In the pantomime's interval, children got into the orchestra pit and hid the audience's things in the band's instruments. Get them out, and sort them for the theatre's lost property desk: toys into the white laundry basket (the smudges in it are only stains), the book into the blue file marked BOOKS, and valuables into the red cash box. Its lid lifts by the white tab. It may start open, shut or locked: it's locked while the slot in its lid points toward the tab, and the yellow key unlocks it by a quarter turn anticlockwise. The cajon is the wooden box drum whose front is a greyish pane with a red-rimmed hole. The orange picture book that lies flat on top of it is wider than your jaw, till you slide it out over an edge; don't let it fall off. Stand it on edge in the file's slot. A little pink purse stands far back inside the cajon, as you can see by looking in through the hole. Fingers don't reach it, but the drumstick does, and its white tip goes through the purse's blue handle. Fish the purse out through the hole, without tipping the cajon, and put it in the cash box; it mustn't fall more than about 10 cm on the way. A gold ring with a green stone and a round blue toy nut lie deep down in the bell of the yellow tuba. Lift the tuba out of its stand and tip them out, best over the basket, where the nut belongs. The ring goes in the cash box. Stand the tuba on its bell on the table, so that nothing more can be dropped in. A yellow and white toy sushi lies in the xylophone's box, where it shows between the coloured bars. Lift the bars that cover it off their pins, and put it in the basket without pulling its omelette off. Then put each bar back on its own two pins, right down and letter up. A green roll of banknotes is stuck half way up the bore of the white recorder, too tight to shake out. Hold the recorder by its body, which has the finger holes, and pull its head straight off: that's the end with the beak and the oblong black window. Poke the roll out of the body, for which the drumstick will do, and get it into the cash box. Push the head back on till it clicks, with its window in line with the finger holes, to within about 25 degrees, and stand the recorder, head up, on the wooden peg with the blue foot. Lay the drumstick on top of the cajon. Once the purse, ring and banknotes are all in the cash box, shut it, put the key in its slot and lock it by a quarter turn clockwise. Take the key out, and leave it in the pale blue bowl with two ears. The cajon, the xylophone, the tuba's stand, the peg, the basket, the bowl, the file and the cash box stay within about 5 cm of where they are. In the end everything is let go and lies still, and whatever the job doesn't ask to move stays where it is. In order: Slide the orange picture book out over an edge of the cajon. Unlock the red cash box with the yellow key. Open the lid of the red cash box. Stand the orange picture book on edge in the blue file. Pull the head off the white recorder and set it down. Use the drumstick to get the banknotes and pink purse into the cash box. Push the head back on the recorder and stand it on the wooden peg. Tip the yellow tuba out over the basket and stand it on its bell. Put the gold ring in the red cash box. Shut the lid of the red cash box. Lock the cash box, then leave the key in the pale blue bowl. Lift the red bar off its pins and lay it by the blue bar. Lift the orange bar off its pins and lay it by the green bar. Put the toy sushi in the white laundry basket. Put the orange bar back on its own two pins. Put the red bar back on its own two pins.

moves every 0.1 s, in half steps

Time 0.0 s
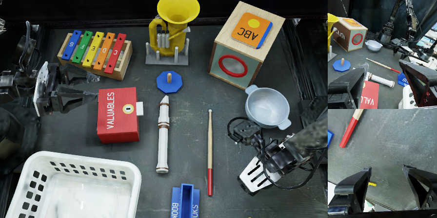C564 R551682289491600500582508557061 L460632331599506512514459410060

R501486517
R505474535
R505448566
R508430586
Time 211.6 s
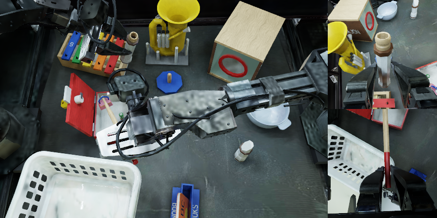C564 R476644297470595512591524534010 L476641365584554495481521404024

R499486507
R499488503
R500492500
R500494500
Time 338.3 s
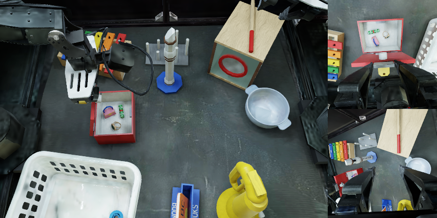C564 R550611361476588542592534482045 L456648336509600501505501400040

L559510504502500510500
L557512505502500510500
L554516504500500511500
L554520504500498511500
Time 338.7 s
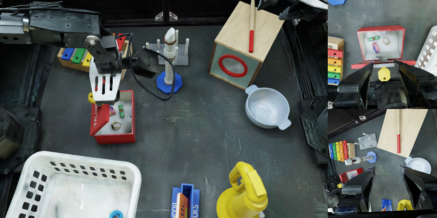C564 R550611361476588542592534482045 L465652337500600501505501400040

L551524506500498511500
L548526505501500508500
L544528505500500509500
L542532505500500511500
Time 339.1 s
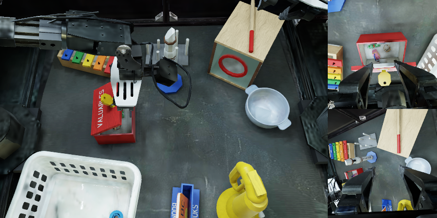C564 R550611361476588542592534482045 L472659337491600500505501400040

L537534505500500511500
L535536504502498510500
L528534505501500508500
L524528505501500508500
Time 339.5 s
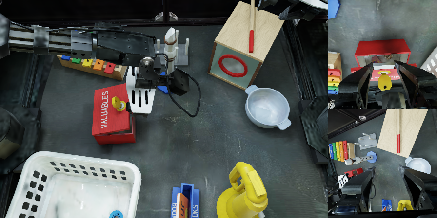C564 R550611361476588542592534482045 L476667337483599500505501400040

L520520504
L513514505502500504500
L511510504
L511506504503500501500
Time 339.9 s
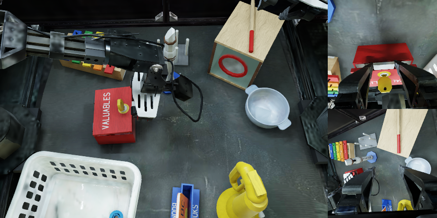C564 R550611361476588542592534482045 L477673338477597500505501400040

L506504504501500502500
L506502504
L506502504501500502500
L506502504
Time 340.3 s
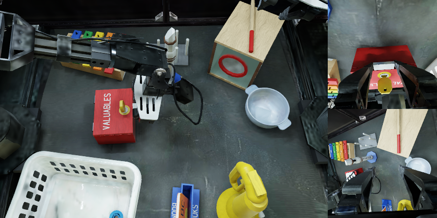C564 R550611361476588542592534482045 L478676338475597500505501400040

L505496502
L505494502
L506494504
L505494502
L505494502
L506494504
L503494503
L505492502
L505494502
L505492502501500497516
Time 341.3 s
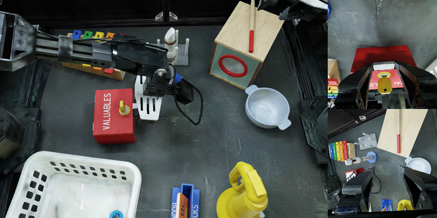C564 R550611361476588542592534482045 L477676338474597500505501400042

L505492502501500497516
L506490504501500497511
L507490501
L507490501
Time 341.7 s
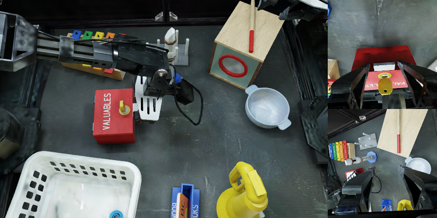C564 R550611361476588542592534482045 L478676338474597500505501400054

L505490502
L503492501
L503494501
L503494501
L500496500
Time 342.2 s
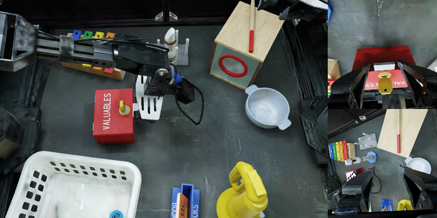C564 R550611361476588542592534482045 L478676338474597500505501400054

hold
hold
hold
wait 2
L504480500
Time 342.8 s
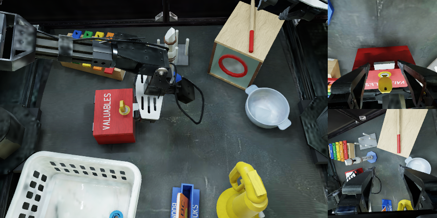C564 R550611361476588542592534482045 L478675338475597500505501400054

L509458500
L515442500503490497494
L513438499505480496494
L505454496506470493486
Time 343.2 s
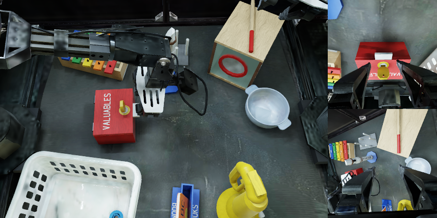C564 R550611361476588542592534482045 L479666338476597500514503401047

L498470495506464493489
L491480495506460493484
L489486494506460495488
L485488496506460495490
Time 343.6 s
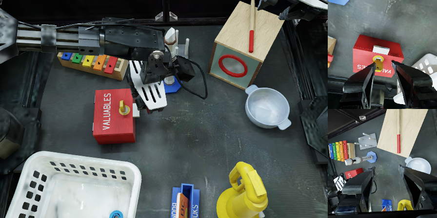C564 R550611361476588542592534482045 L479662337480598499534506406030

L484488498506458495500
L484490498506458495500
L485492500505458496500
L485492500505458496500
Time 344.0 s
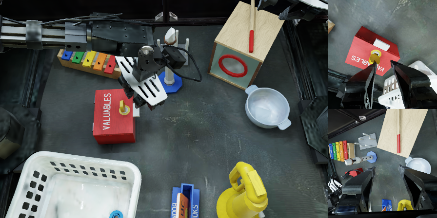C564 R550611361476588542592534482045 L476659336485599499561508421026

L485492500505458496500
L484494503505458496500
L484494503505458496500
L485496507505458496500
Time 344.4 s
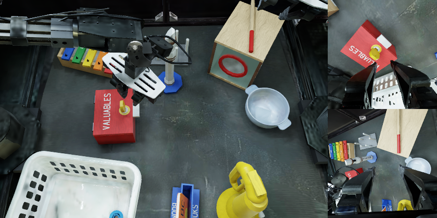C564 R550611361476588542592534482045 L474656335489599499580508440026

L485496507505458496500
L485498505503458497500
L485498505503458497500
L485500507503458497500
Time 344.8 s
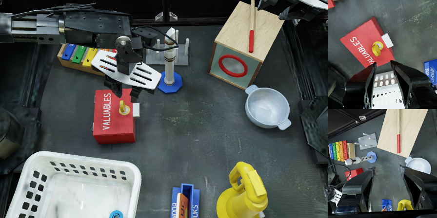C564 R550611361476588542592534482045 L472654336494600499593505464026

L484500507503458497500
L484500507503458497500
L484500507503458497500
L485500507503458497500
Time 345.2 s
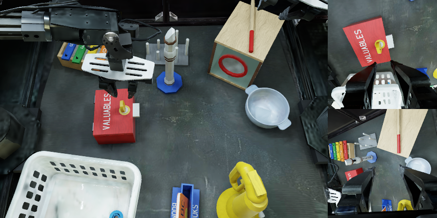C564 R550611361476588542592534482045 L469652336498600500600501490026

L485502507504458498500
L490516507502474499500
L492528506501490502500
L494534507
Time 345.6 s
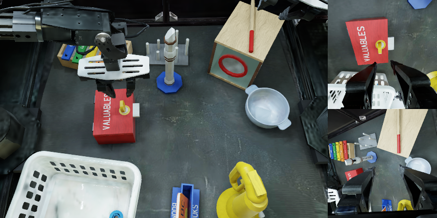C564 R550611361476588542592534482045 L468653336501600501600499505026

L494532507
L494532507
L494534505501500506500
L494536505501500506500
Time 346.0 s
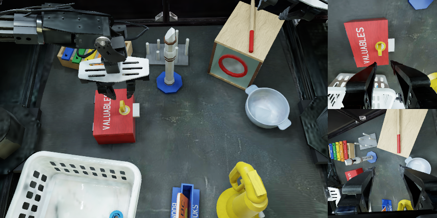C564 R550611361476588542592534482045 L468655336502600501600498505026

L495532504501500506500
L494526505499498507500
L493524503500498509500
L495522502499500507500
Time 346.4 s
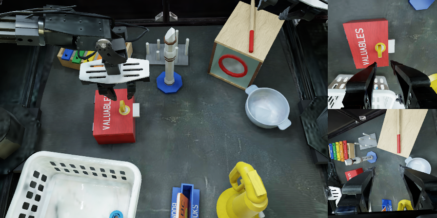C564 R550611361476588542592534482045 L469656336502600501600498505026

L493520503499500507500
L495520502499500507500
L495514502
L497508503
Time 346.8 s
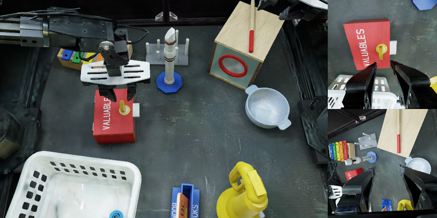C564 R550611361476588542592534482045 L468658337500600501600500505026

L496504502
hold
hold
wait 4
L500508500
